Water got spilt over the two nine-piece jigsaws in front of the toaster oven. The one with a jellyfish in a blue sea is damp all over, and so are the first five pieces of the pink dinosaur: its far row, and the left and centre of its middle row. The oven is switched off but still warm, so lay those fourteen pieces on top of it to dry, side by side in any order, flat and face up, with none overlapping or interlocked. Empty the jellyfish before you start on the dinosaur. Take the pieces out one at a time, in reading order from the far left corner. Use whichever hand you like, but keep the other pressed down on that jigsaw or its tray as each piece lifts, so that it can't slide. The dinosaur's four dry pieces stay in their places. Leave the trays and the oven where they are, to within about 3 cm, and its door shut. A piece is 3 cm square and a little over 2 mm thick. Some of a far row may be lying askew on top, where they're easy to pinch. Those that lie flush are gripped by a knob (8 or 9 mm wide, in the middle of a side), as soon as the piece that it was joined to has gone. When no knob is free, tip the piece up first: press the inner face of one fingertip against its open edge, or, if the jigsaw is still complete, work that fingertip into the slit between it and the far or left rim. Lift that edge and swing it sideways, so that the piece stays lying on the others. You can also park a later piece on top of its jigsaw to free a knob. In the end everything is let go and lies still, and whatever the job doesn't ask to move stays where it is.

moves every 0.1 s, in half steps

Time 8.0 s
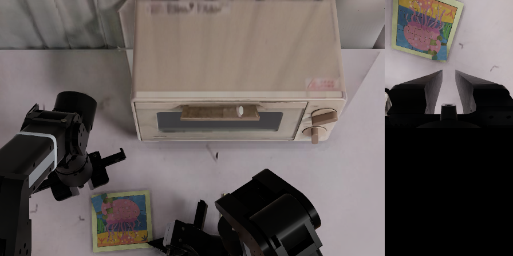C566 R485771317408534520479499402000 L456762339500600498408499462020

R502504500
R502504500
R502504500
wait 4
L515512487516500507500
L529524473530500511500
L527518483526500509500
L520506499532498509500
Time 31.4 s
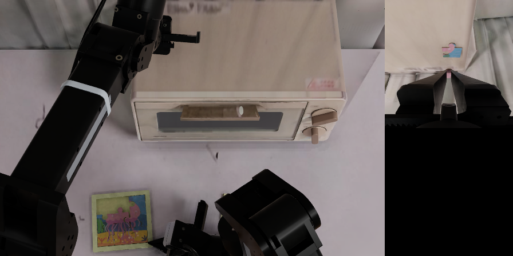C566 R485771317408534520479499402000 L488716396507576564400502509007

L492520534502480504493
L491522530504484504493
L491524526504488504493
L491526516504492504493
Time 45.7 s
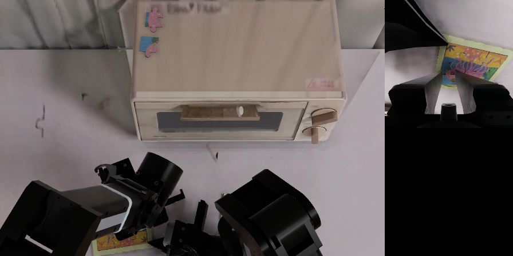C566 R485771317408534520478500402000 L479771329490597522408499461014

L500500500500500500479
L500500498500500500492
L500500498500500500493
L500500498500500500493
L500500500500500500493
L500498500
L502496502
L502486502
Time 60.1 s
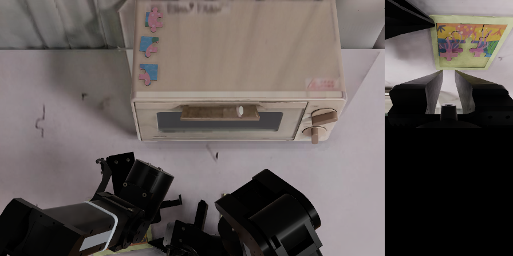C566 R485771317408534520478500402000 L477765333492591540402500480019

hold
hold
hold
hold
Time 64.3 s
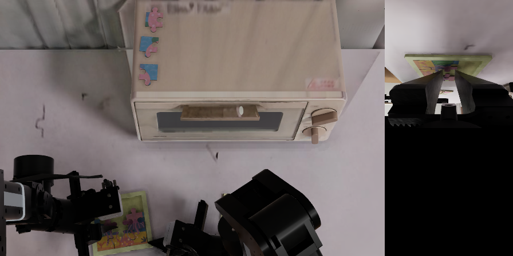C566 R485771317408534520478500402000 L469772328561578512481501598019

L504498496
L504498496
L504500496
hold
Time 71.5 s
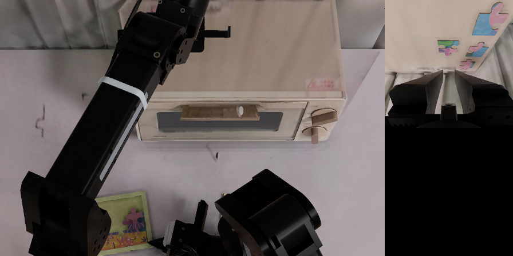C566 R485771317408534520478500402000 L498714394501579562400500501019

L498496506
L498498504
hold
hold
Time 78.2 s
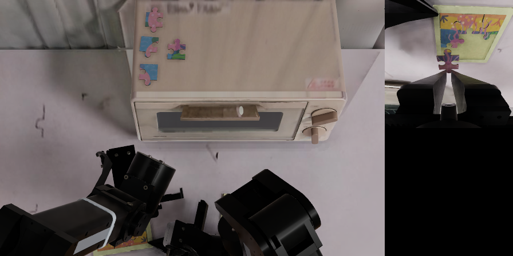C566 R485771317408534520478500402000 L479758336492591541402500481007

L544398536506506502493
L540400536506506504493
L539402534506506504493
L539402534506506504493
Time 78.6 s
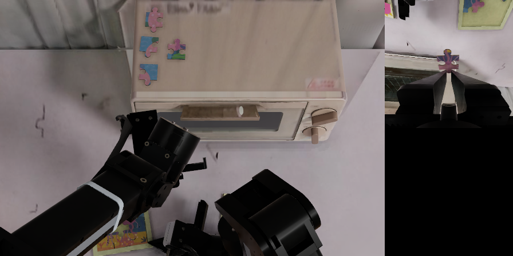C566 R485771317408534520478500402000 L488739344495589546401502486007

L538400536506506504493
L538400536506506506493
L538412544506508506493
L538424550506508506493
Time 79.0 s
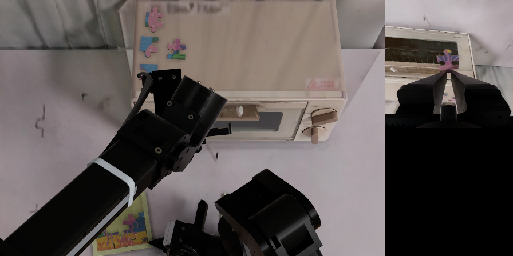C566 R485771317408534520478500402000 L497720353497586551400502491007

L529450557504506506493
L525468561504506504493
L516484547502504504493
L516494553504504504493
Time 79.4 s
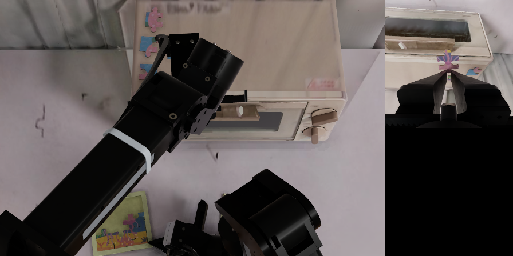C566 R485771317408534520478500402000 L502713363498585553400501494007

L517498565504504502493
L514504551
L512506551502504502493
L517506563504506502493
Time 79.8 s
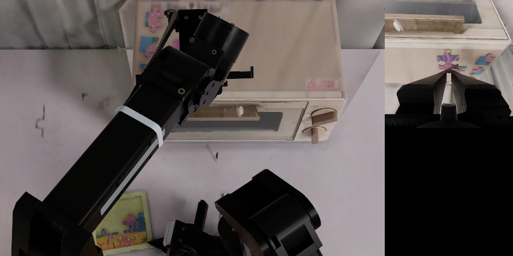C566 R485771317408534520478500402000 L505713375498583556400500496007

L514508549
L510518538
L514518545502504500493
L511528533
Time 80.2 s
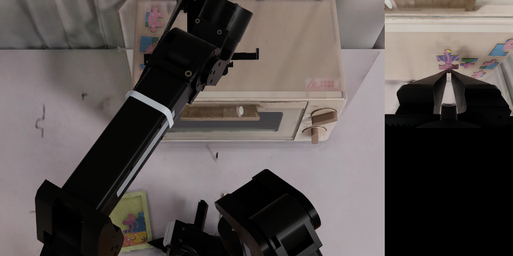C566 R485771317408534520478500402000 L507715383499582557400499499007

L504536510
L504530504
L506526504
L506512506
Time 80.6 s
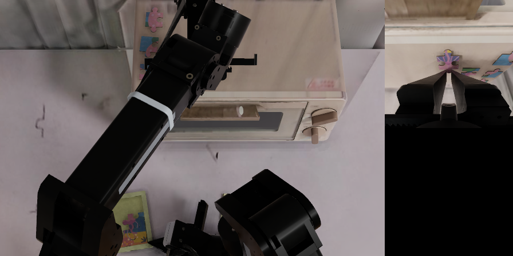C566 R485771317408534520478500402000 L507720384499582557400499499007

L504512504
L504512502498500500514
L502512502498500500513
L502504500498500500510
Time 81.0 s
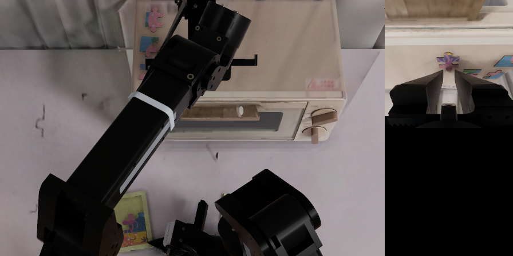C566 R485771317408534520478500402000 L508721384499582557400499499019

L502490502
L502466502
L502450500
L500468496
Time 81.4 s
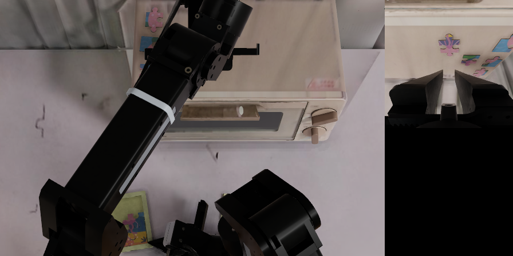C566 R485771317408534520478500402000 L508713385500581558400500499019

L498496494
L500512496
L502508500
L502506500
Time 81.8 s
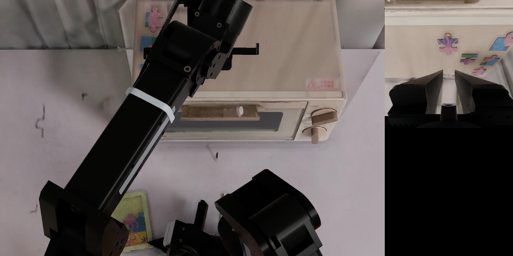C566 R485771317408534520478500402000 L507713384499582557400499499019

L502504500
hold
hold
hold
L495498472502514498500
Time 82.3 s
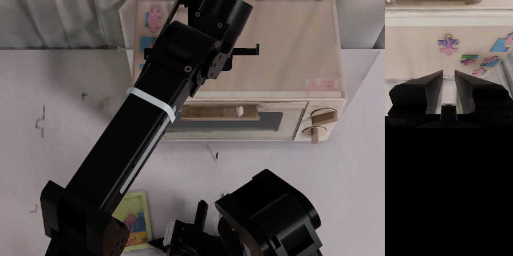C566 R485771317408534520478500402000 L507715383499583556400499500019

L487496443502526498500
L488480447508528494500
L488478453512530493500
L483494443508536496500
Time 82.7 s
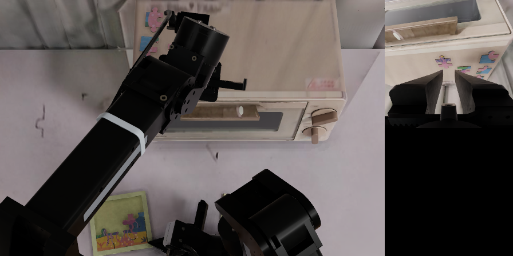C566 R485771317408534520478500402000 L504714371511582556402501517019

L486496451506530496500
L486498455508532496500
L480508447508538496500
L484506457506530496500
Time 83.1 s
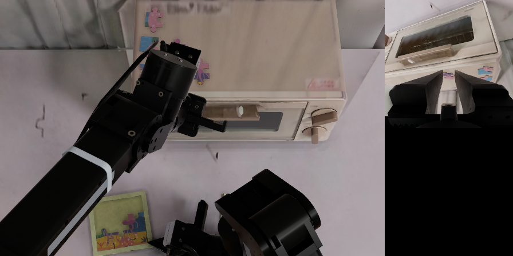C566 R485771317408534520478500402000 L500716360523581553407503537019

L484510463508532496500
L480520455508536494500
L486518463506530496500
L483520469508530496500
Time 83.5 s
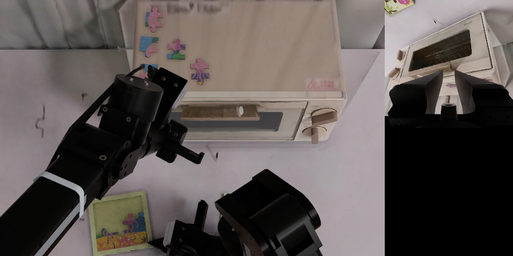C566 R485771317408534520478500402000 L496721352534580550415504553019

L482532465508536494500
L481530469506532496500
L481532473508532496500
L481538473508534494500
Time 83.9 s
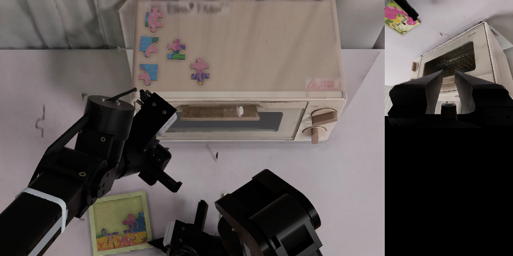C566 R485771317408534520478500402000 L491729346545578543427505568019

L479540473506532496500
L481544475508534496500
L481548471508536494500
L481546473506532494500
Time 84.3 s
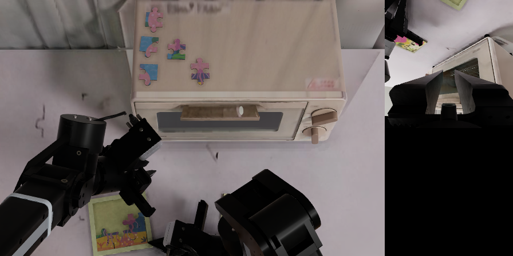C566 R485771317408534520478500402000 L486739341554577535440505580019

L481546473508534494500
L479548471508538494500
L479546469506534496500
L479546467506534494500
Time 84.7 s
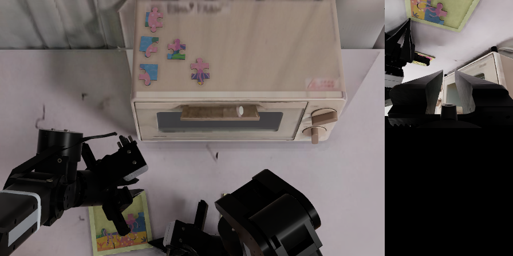C566 R485771317408534520478500402000 L481749337561575526457504590019

L480552465506536494500
L479548467506534494500
L481544467506534494500
L483540467504532494500
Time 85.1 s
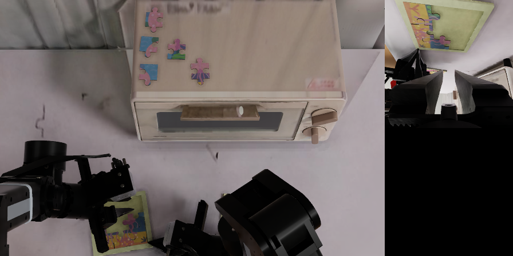C566 R485771317408534520478500402000 L476760332566574515475503597019

L485536469504528494500
L489526475504522494500
L497520484502514494500
L502518490502508494500
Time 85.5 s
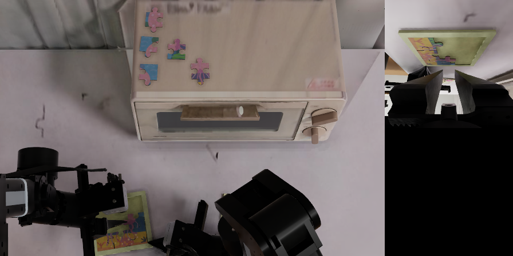C566 R485771317408534520478500402000 L474766329568573509485502599019

L504516494500504494500
L506512496
L506508496
L504508496
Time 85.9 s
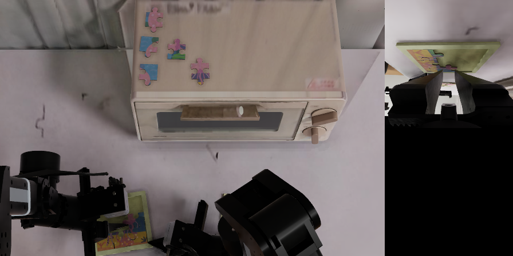C566 R485771317408534520478500402000 L474770328568573508486502599019

L504508496
L504508496
L504502496
L504498494
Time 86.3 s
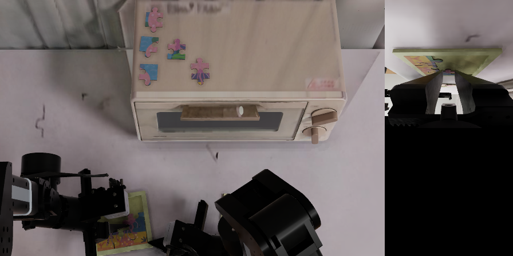C566 R485771317408534520478500402000 L474772329569572509486501599019

L502498494
L500498494
L500498492
L500498492
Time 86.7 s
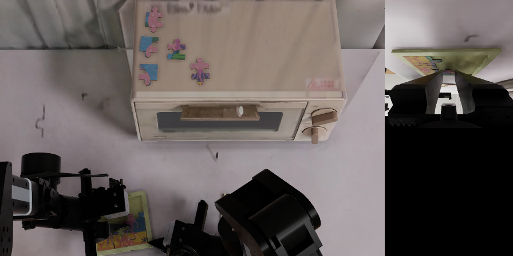C566 R485771317408534520478500402000 L474772329569572509486501599019

L500498492
L502498494
L502498496
hold
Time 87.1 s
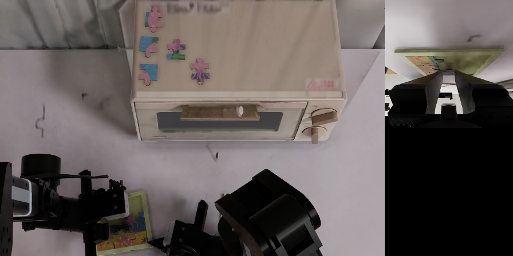C566 R485771317408534520478500402000 L474772328569571508487501599019

hold
hold
hold
hold
L500498502500500500480
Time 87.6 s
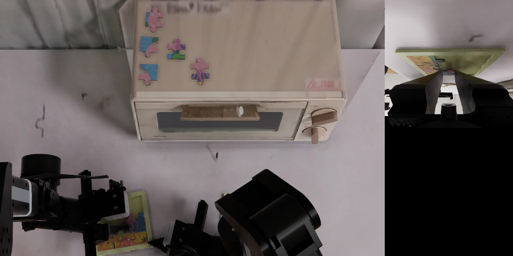C566 R485771317408534520478500402000 L475772328570571508487502599014

L500498500500500500480
L500498502500500500492
L500498504500500500493
L500492504500500500493
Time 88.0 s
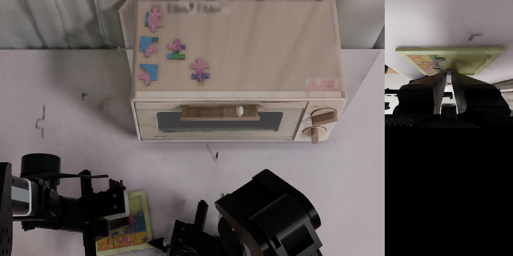C566 R485771317408534520478500402000 L474771328570571508487502599007

L500488502
L500486502
L500486502
L500492500
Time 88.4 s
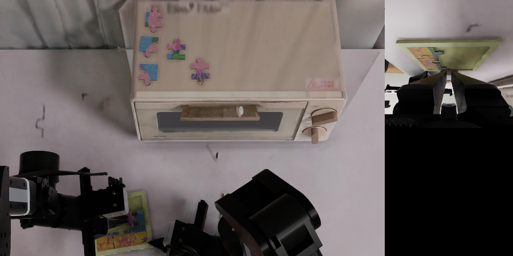C566 R485771317408534520478500402000 L474769328570571508487502599007

hold
hold
hold
L500476500
L500452502
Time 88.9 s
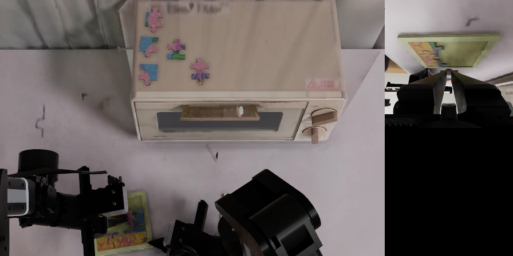C566 R485771317408534520478500402000 L474766328570571508487501599007

L521428519500484500493
L543418532498468500493
L556412545500456502493
L552416550498452502493
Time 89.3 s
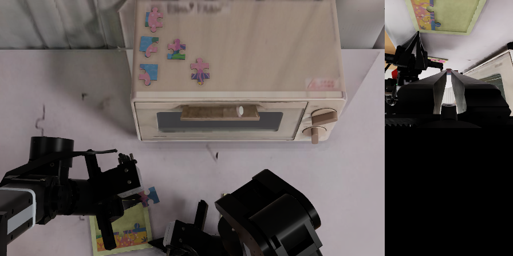C566 R485771317408534520478500402000 L483750333568571520470501595007

L550416552498450502493
L548414552498450502493
L548410556500450502493
L547408558500448500493
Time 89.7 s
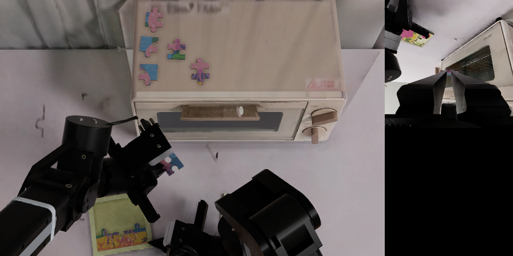C566 R485771317408534520478500402000 L494733341559572537446501584007

L546412554500448500493
L546412554500448502493
L543422560500448502493
L541432566500448502493
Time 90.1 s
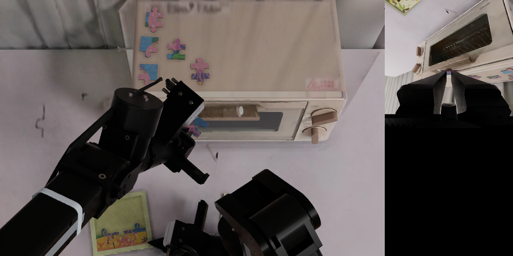C566 R485771317408534520478500402000 L504717351546572552424501565007

L533456570500452502493
L529468573502454500493
L517482559502464500493
L515488561504466500493
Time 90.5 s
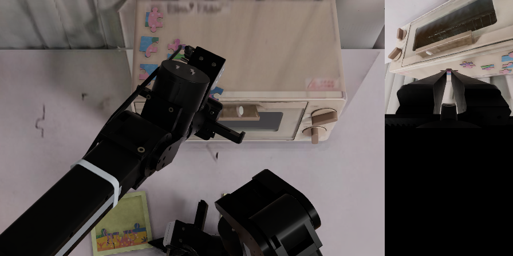C566 R485771317408534520478500402000 L510713361533573560412502547007

L519492573504464502493
L513496559504472502493
L509504556504472502493
L513504571506468500493
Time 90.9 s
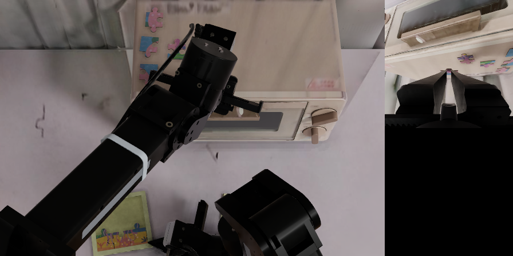C566 R485771317408534520478500402000 L514714372522574564405501532007

L509504556506474500493
L508506554504474502493
L513504569504470500493
L510506554504474502493
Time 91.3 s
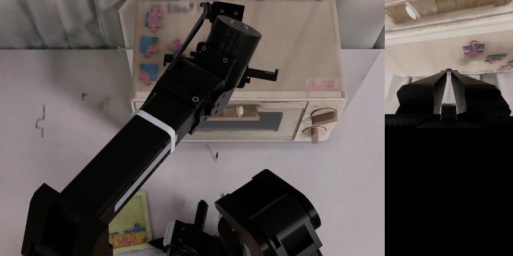C566 R485771317408534520478500402000 L518716382513573567402501518007

L500520534502480502493
L501520530504484502493
L499522526506488502493
L495526514506492502493
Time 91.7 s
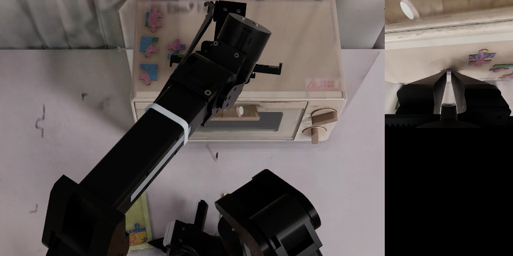C566 R485771317408534520478500402000 L519720386509574567401500513007

L495510512506494500493
L496504510506494502493
L496504508504494502514
L494504508504494502513
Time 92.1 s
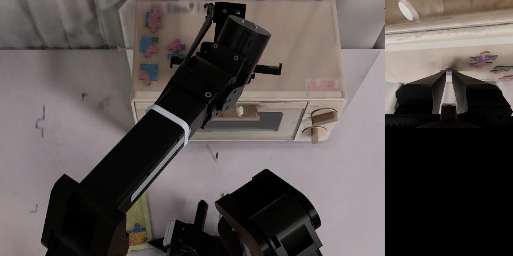C566 R485771317408534520478500402000 L519721386509573568401501512014

L494496508504496502510
L494486508504496502500
L496464506
L496442508
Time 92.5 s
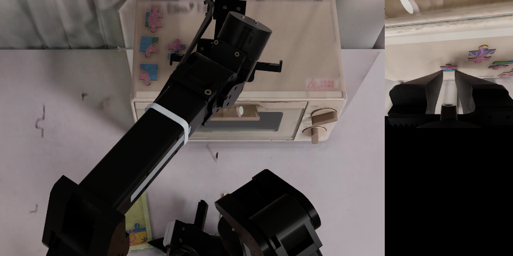C566 R485771317408534520478500402000 L519717386508573568401501512019

L496456506
L496484502
L496504502
L498500504
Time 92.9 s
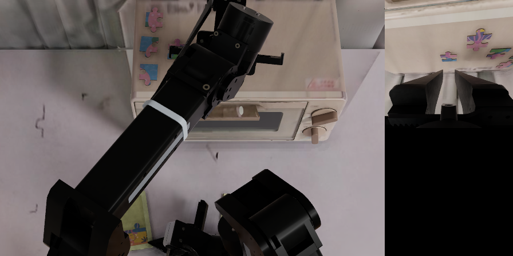C566 R485771317408534520478500402000 L519714386508573568401501512019

L498498506
L498498506
L498498506
L500496504
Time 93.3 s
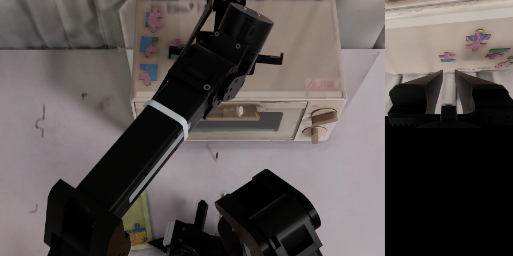C566 R485771317408534520478500402000 L518714387507573568401500511019

L502496502
hold
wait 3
L487498473500498500500
L476496445498496500500
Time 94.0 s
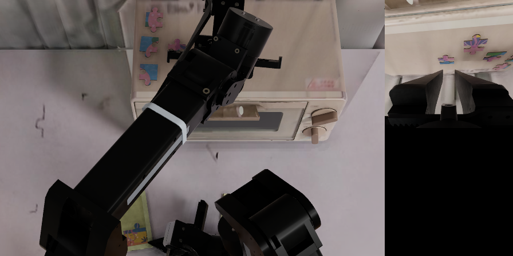C566 R485771317408534520478500402000 L517715383506573568400499510019

L471488431500494500500
L484484457
L480492457
L470500445498496498500
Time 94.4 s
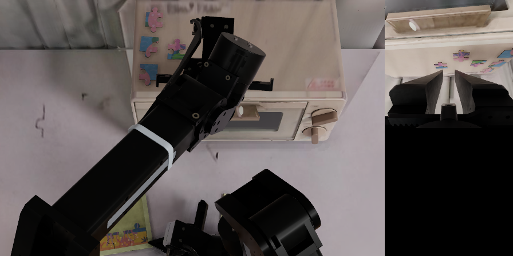C566 R485771317408534520478500402000 L512714373504573568400499507019

L465496432498494498500
L480492457
L474502457502496500500
L462510448500494500500
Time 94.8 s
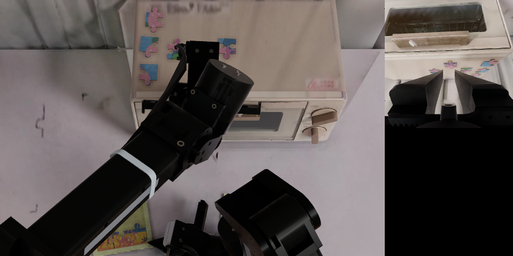C566 R485771317408534520478500402000 L507714363503574567400499504019

L459508442500494500500
L472502461
L475506471500496498500
L475510473
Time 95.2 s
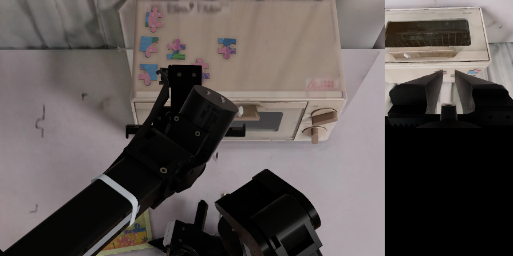C566 R485771317408535520478500402000 L501716355501574567400500502019

L473510475
L477508481
L481506485500498500500
L485504485
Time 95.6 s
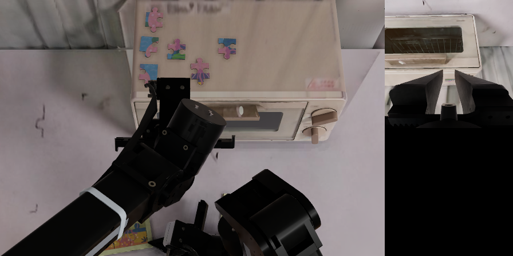C566 R485771317408535520478500402000 L498718352500574567400500501019

L487504487
L487504487
L484504489500498500500
L484502489
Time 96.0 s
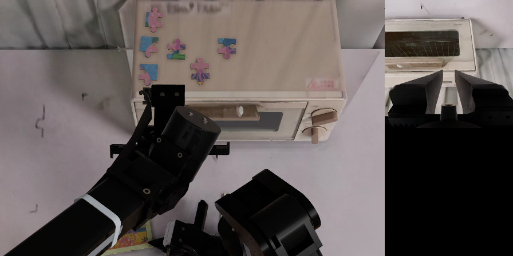C566 R485771317408535520478500402000 L496719350500574567400500500019

L488500491
L494500496
L496498498
L496498498
L496498496
L496500496
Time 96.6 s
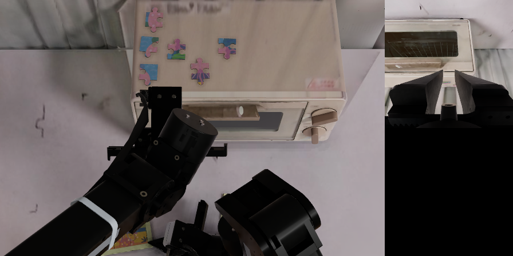C566 R485771317408535520478500402000 L495719349500574567400500500019

L496500498
hold
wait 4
L476516489500498500500
L455534478498496500500
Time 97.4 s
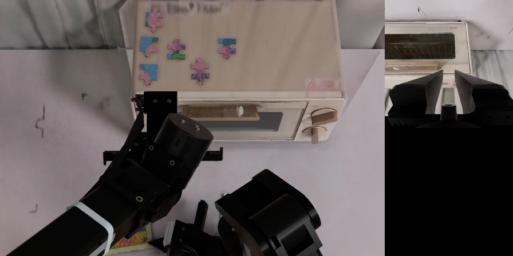C566 R485771317408535520478500402000 L492721347499575567400499499019

L445542474
L471526485500498498500
L473524485
L463532480500498496500
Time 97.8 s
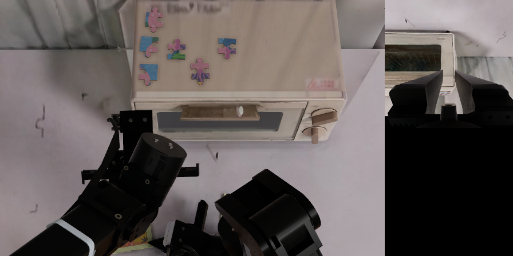C566 R485771317408535520478500402000 L483728343496575566400499496019

L449542476
L471524487
L473522485502500498500
L465530480
